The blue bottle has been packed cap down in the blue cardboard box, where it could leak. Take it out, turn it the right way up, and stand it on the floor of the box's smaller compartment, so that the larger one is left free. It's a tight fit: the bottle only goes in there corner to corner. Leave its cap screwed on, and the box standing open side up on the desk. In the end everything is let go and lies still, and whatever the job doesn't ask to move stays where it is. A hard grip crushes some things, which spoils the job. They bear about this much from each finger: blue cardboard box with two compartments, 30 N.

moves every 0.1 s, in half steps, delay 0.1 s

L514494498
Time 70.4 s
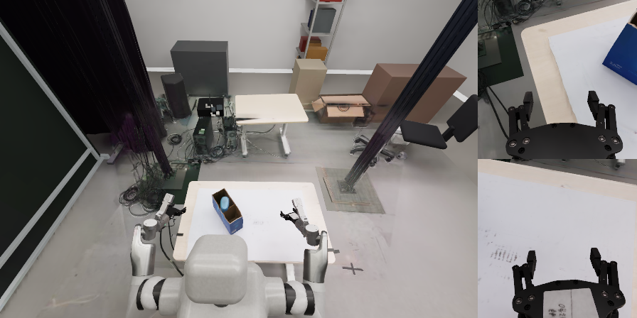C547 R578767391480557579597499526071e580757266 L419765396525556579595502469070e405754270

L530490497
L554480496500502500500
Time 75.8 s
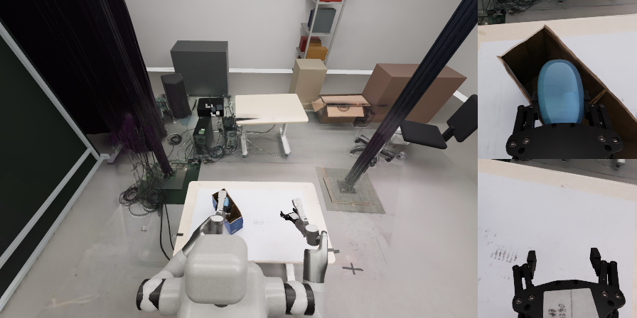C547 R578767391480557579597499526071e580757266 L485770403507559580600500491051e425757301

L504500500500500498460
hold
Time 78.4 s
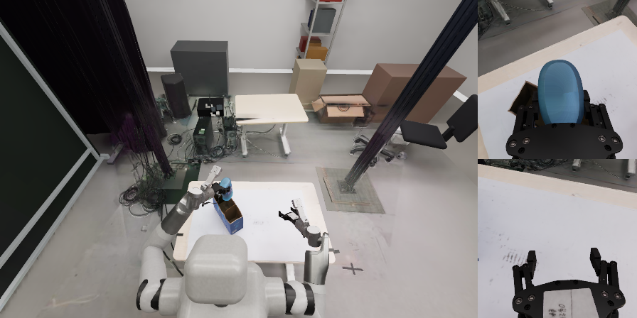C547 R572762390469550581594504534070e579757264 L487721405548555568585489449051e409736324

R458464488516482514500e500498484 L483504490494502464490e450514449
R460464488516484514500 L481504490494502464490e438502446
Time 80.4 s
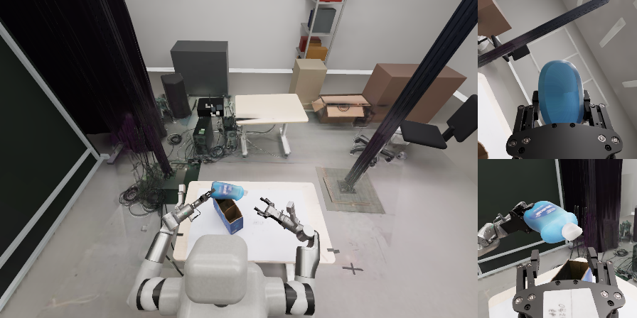C547 R528723379416475547547509588062e571760271 L474719394578468554494411456051e404754283

R473478495509490509500e516496514 L491504495496502478490
R477480496509492507500e525492511 L494506497496502482490
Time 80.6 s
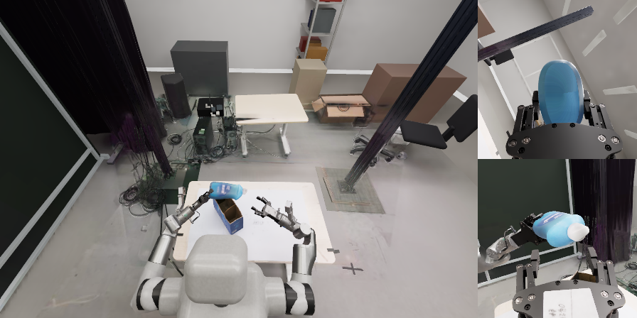C547 R525719378415468543543507590062e572760273 L473720394575462554486411457051e407755282

R475484493509488507500 L491500495496502478490
R473482493507488509500 L493504495494502479490
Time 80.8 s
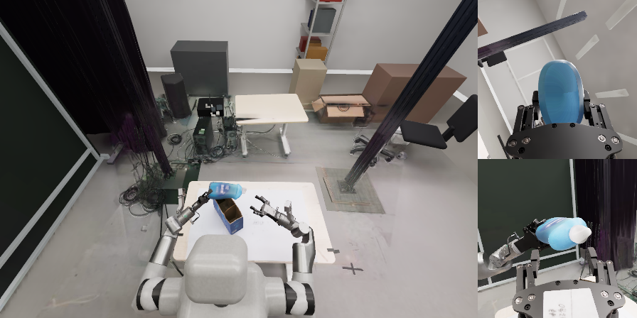C547 R523718377414465538539505592062e573760275 L472719393572457554479412458051e408756281

R484488498505494506500 L497502494496502486490
R488488497504494504500e519492508 L498502496498502486490
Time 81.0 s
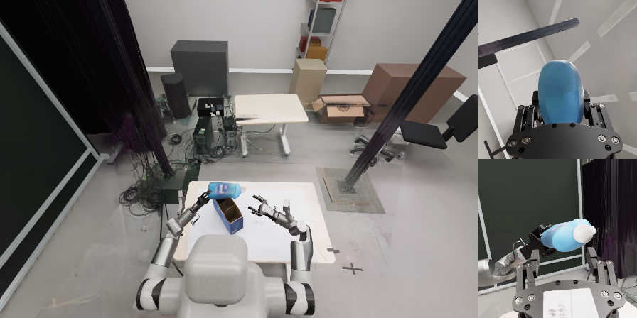C547 R521715377414462535536504593062e573760276 L471719393569453554472413459051e410757280

R488488497505494506500e525490509 L496500496498502484490
R486494498504494504500 L498504496496502486490
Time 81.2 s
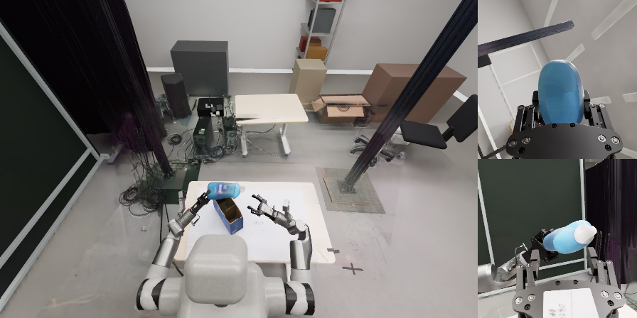C547 R520714376414460533534503594062e574759277 L471719392568450554469414460051e411757279

R488494497502496504500 L498502496497502488490
R490490497504496504500 L498500496497502488490
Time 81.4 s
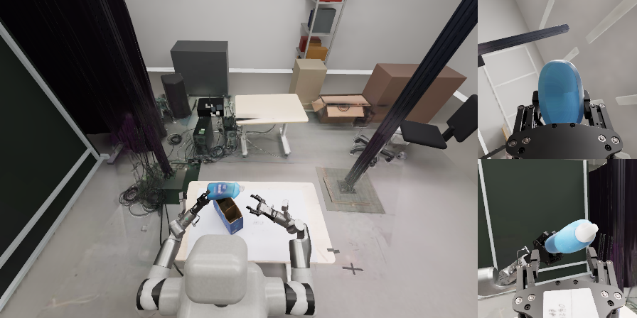C547 R518714376414458530533502595062e575759278 L470719392565447554464415461051e412758279

R490490497504496504500e517492510 L498500496499502488490
R490490497502496504500e523490510 L498502496499502488490
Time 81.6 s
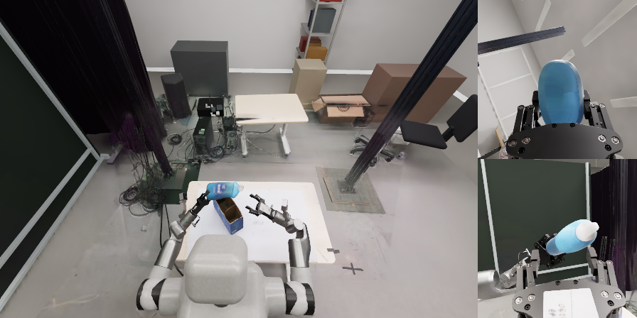C547 R518712376415456529532501595062e576759279 L470719392564445554461417461051e413758278

R492498499 L500502498497502492490
hold
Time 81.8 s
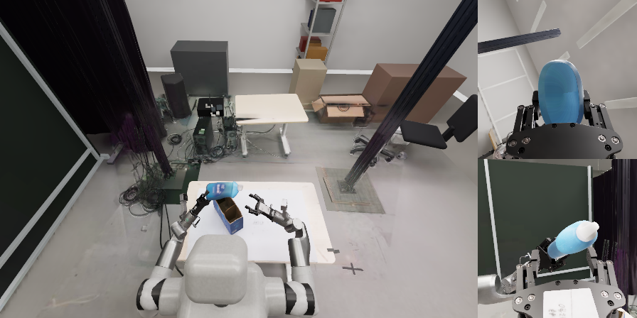C547 R517712375415456528531501595062e577758279 L470719392562444554458417462051e414759278

hold
hold
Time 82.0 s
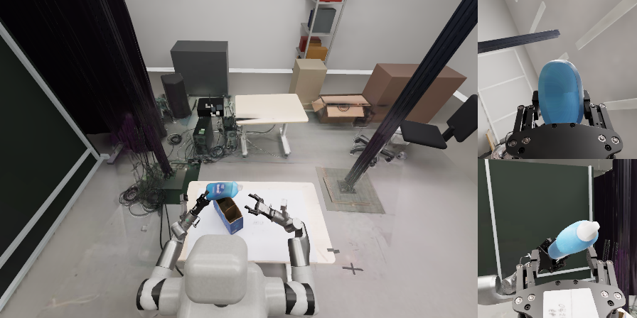C547 R516712376414456528531501595062e577758280 L470720392562444554458417462051e414759278

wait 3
R496496515498494500500
R491492527496490500500
R487486544492486501500
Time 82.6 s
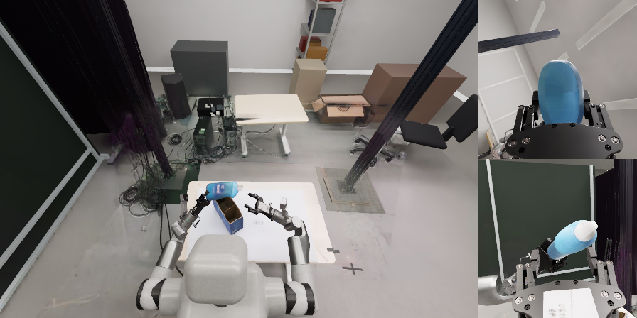C547 R516712378414457526527503596062e578757284 L470720392562444554458417462051e414759278

R483484550490484501500e514478575
R485484544494486501500e515474567
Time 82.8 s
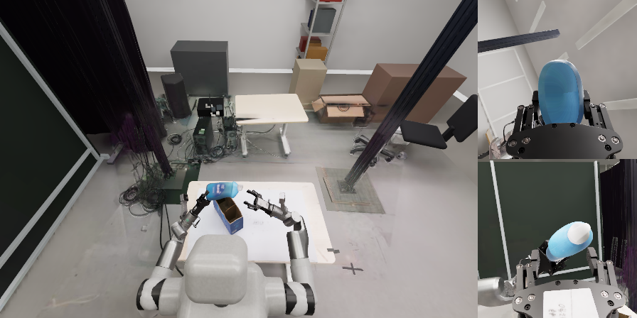C547 R514710383413456522521507597062e579756290 L470720392562444554458417462051e414759278

R481488530496492498500
R478486521498494498500
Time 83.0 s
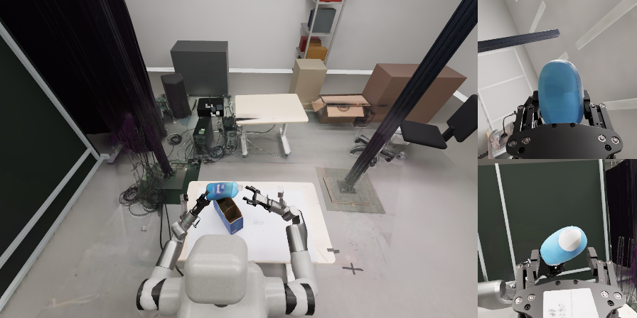C547 R513709387412458520518509598062e579754296 L470720391562444554458417462051e414759278

R479486514
R483490512498496500500
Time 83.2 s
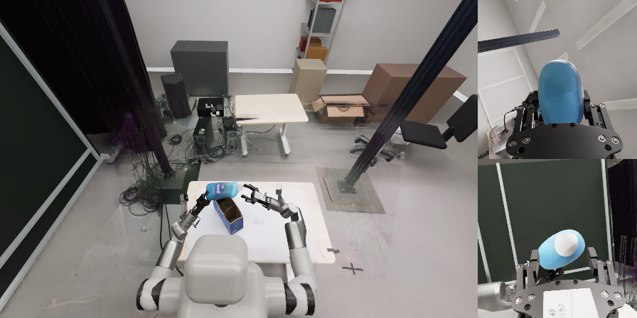C547 R510707389411458519517509598062e578753299 L470720391562444554458417462051e414759278

R485494508e507490513
R487494506e511490509
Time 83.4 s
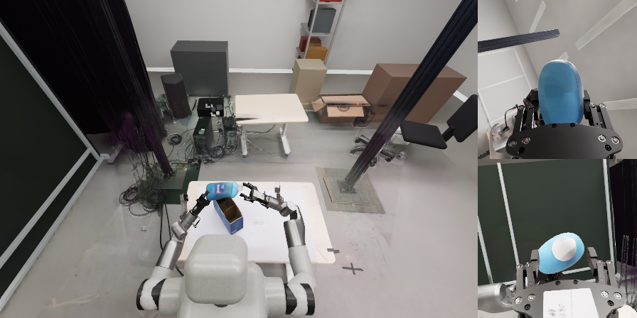C547 R509706389412457519516510598062e579752300 L470720391562444554458417462051e414759278

R486496502
R488494501
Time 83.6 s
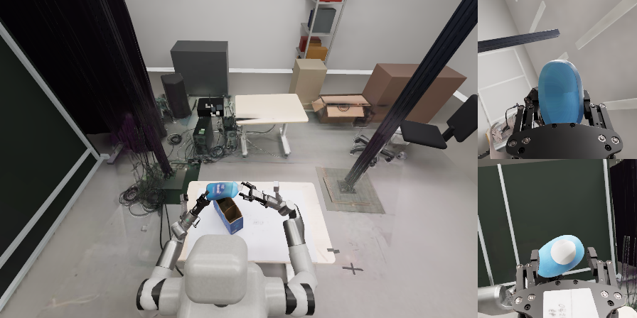C547 R508706390411458519516510598062e580752301 L470720391562444554458417462051e414759278

R486492502
R488494499
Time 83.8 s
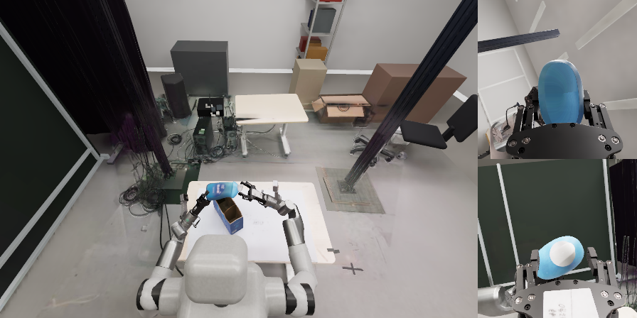C547 R507706390411458519516510598062e579752301 L470720391562444554458417462051e414759278

R492496497500500500460
R496498498500500500460e508496501
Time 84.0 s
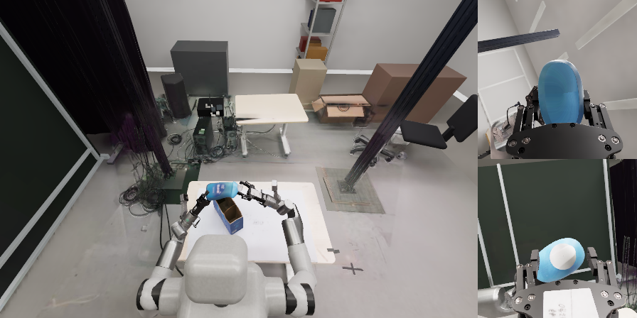C547 R506705390411458519516510598041e579751301 L470720391562444554458417462051e414759278

R498500498500498500460e508496501
R500502498502500500469
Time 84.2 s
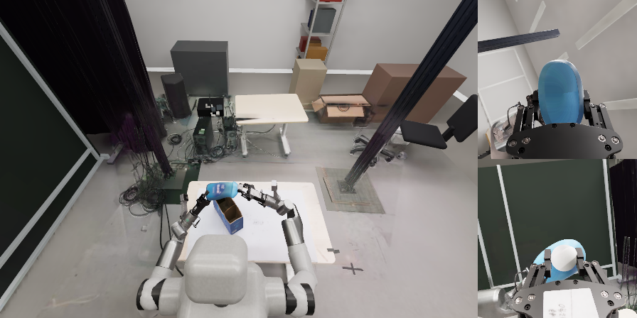C547 R506705390411458519516510598031e580751301 L470720391562444554458417462051e414759278

R500500500500500500470
R500500500500500500470
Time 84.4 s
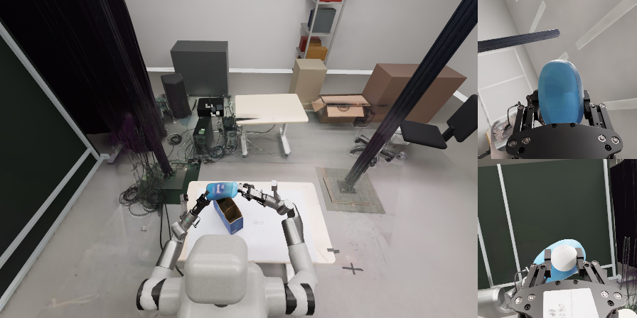C547 R506705390411458519516510598031e580751301 L470720391562444554458417463051e414759278

hold
hold
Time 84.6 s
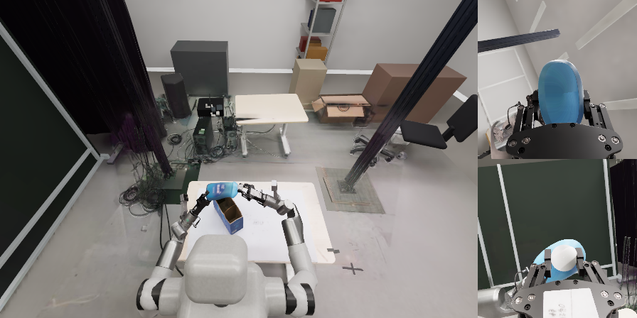C547 R506705390411458519516510598031e580751301 L470720391562444554458417463051e414759278

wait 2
L500500500500500500520
L500500500500500500520
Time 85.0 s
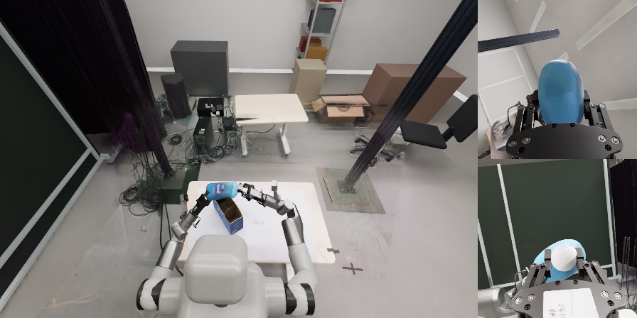C547 R506705390411458519516510598031e580751301 L470720391562444554458417463052e414759278

L500500500500500500517
hold
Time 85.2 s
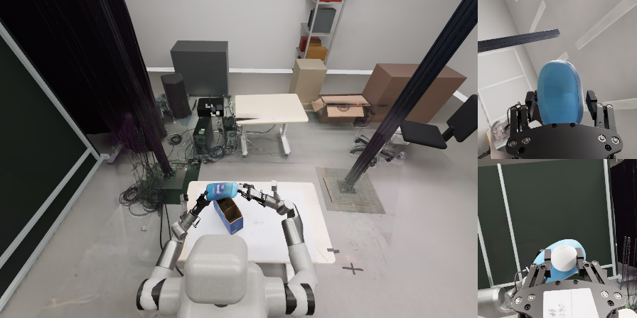C547 R506705390411458518516510598031e580751301 L470720391562444554458417462069e414759278

hold
hold
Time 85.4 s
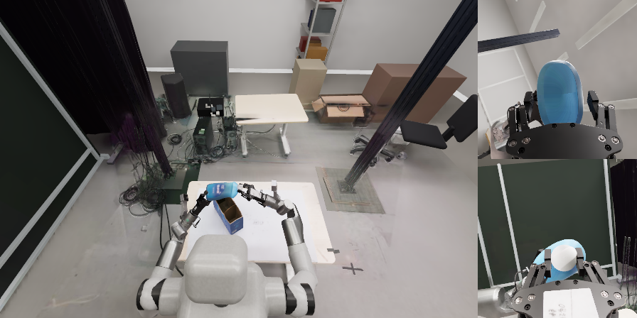C547 R506705390411458518516510598031e580751301 L470720391562444554458417462069e414759278

hold
L489508495
L479516490
L462532484
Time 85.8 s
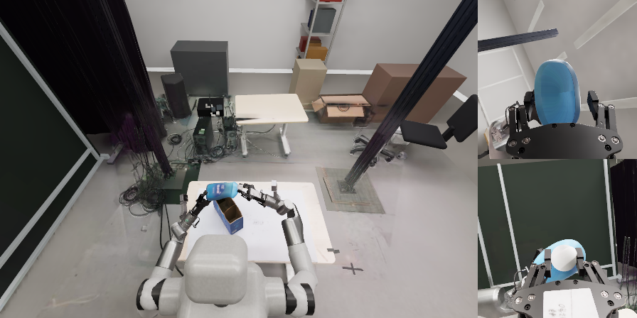C547 R506705390411458518516510598031e580751301 L468720390562443554457418462069e413758277

L451542479
R498502500498502496490 L450540483
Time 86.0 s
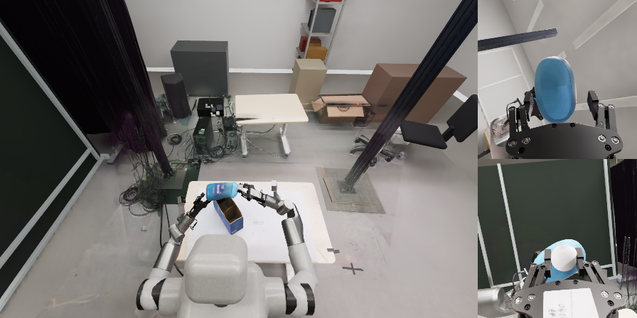C547 R506705390411458518516510598031e580751301 L464723388562442553457418462069e411757275

R498504500497502490490 L454530487
R494508497494504481490e533484492 L461518494
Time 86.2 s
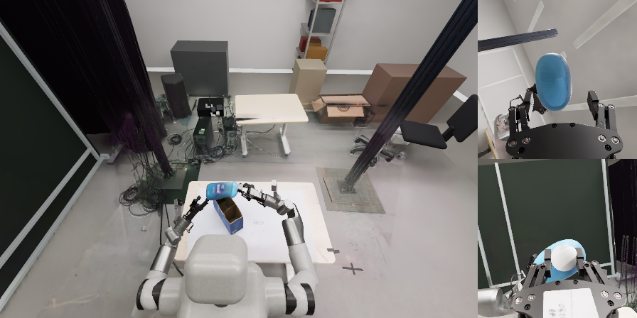C547 R506706390410461520517511598031e582750301 L459726386562443554457418462069e409756273

R490512499491508473490e541480489 L466510498
R487512493491510469490 L466506500
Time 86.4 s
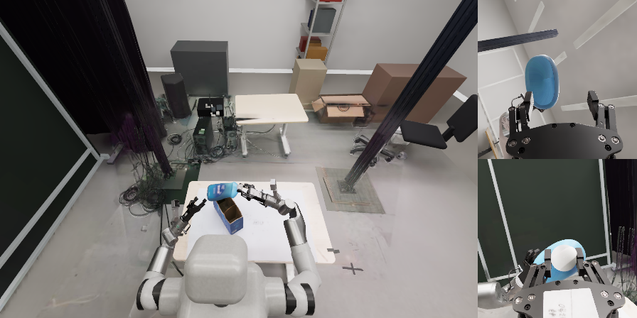C547 R505707391408470525522513597031e585749300 L456726386562443554457418462069e407756272

R487514493490510467490 L466506500
R487514491490510467490 L466506500
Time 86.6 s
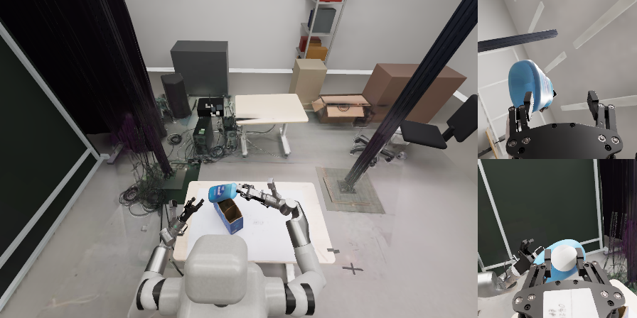C547 R504709391406483530528514595031e589747300 L452727386562443554457418462069e406755272

R487512493490510467490 L466504500
R485512494490508467490 L466504500
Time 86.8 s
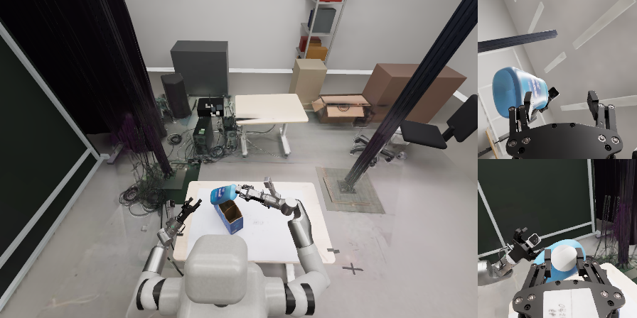C547 R503711391406496535534515593031e592744300 L449726386562443554457418462069e404754272

R487510495490510465490 L466504500
R487510495490510465490 L466506500
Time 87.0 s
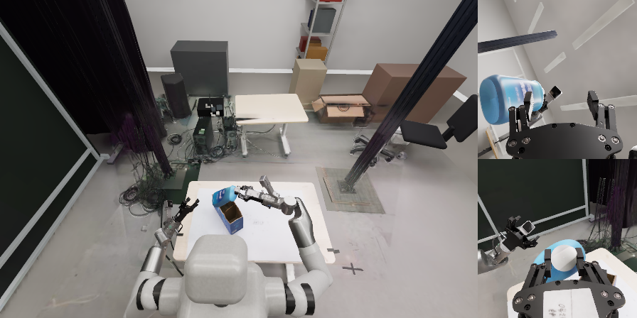C547 R502713391408510538539515591031e593742302 L446726385562443554457418462069e403753272

R485508494490508467490 L466506500
R485510496490508467490 L466504500
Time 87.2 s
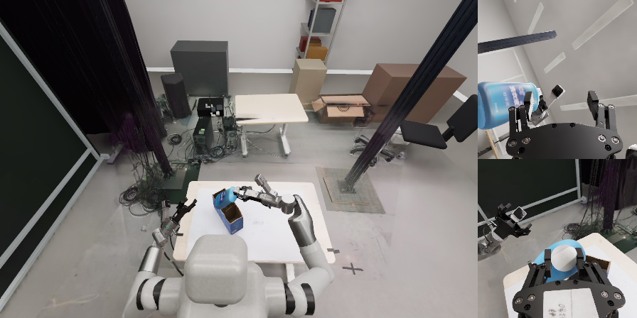C547 R501715391413526542546513588031e594739306 L442727385562443554457418462069e401752272

R485506496491510469490 L466504500e470482501
R485506496491510469490 L466504500e468478502
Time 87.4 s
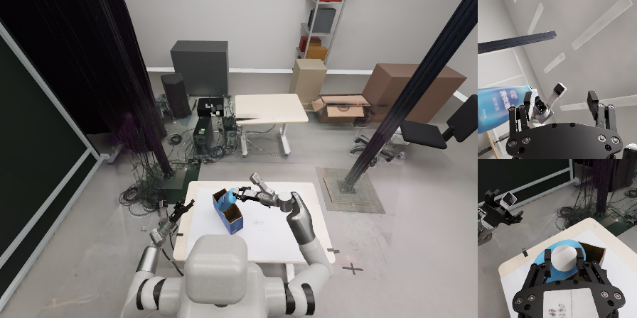C547 R501717391417536544550512586031e593738309 L439726385561442554457418462069e399751272

R483506494491508469490e506448554 L468508500
R483504496491508469490e540400554 L468506500
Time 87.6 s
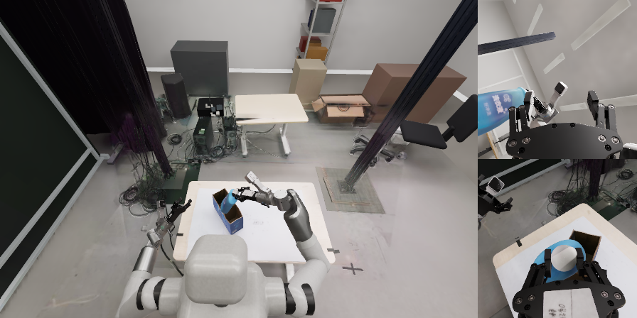C547 R499718391423546544554511583031e593732314 L436726385562443554457418462069e397749272

R494510501492508467490 L468504500
R500508504497506476490 L478504500
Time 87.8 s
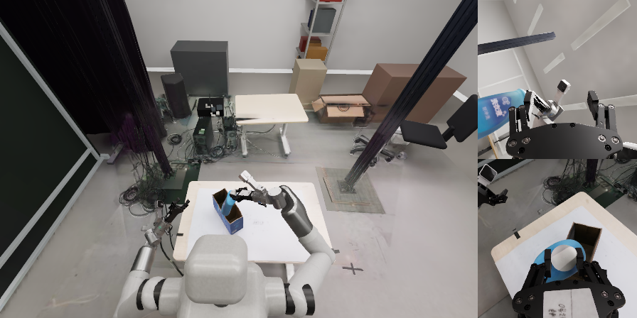C547 R498719390430556545558507581031e596724319 L433726385562443554457418462069e396749272

R496504502498504482490e511438525 L482504500e476482503
R496508500496504482490e509438523 L484504500e472478503
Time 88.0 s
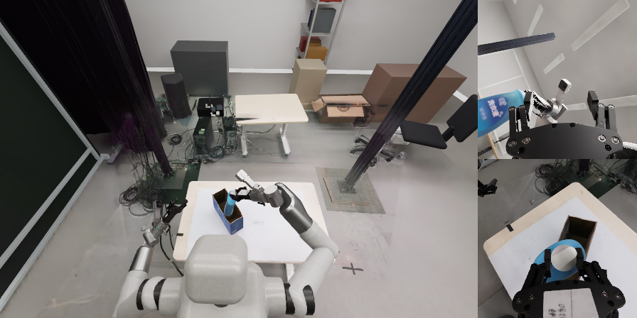C547 R497720390434560545559505580031e597717322 L431726385561442554457418462069e394747272

R500504504496504484490 L486506500
R498504502496504486490 L486506502
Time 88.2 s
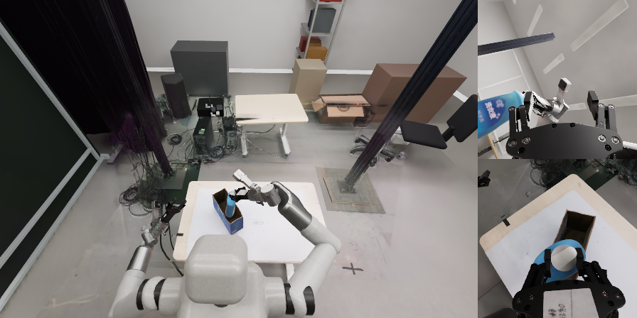C547 R498720391439565545561503579031e598712324 L430727384562443554457418462069e392746273

R496504500499502490490 L490504501
R496502498499502492490 L490502501
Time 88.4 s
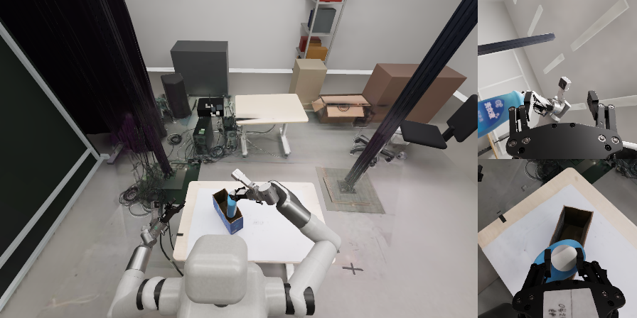C547 R497720391441567545562501578031e597710325 L429727385562443554457418462069e391745273

R498506498497504490490e505452510 L486502500e480484504
R496504498497502492490e509446507 L488502499e480482504
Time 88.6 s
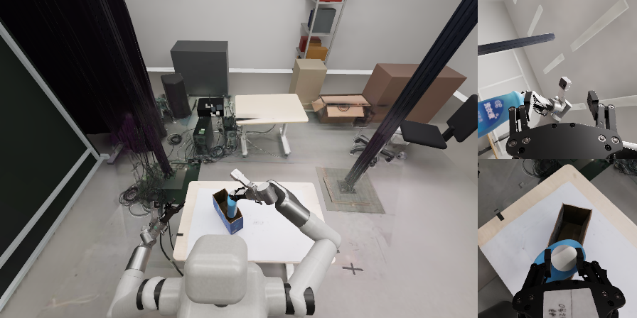C547 R496721390443569544563501578031e597706326 L428726384562443554457418462069e390744273

R505500506 L496504500
R504500504 L498504502
